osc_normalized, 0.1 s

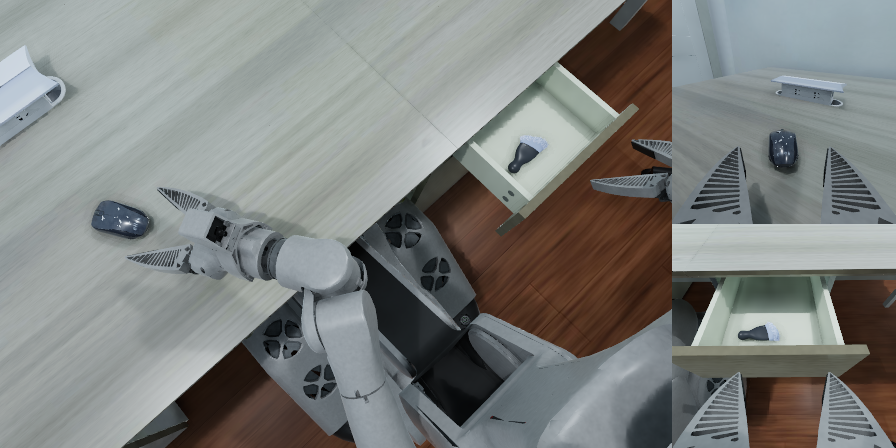R 106 -484 -21, 62 0 -79, -1 -100 0, 106. L 552 212 63, 81 45 -38, 49 -87 0, 107. Camera 197 134 816, 20 -18 -96, -67 -74 0

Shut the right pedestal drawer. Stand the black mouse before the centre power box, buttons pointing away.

[0.003, -0.002, -0.033, 0.000, 0.000, 0.000, -0.80, 0.044, 0.029, -0.041, 0.000, 0.000, 0.000, -0.79]
